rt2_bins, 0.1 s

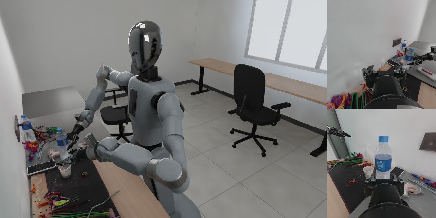R 431 -383 99, 76 54 -37, 57 -82 -1, 62. L 475 -59 248, 59 -71 -37, -77 -64 0, 92. Camera 549 940 927, -52 -74 -42, -82 57 0

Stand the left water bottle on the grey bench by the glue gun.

0 128 128 125 128 128 128 130 128 128 128 128 128 128 23
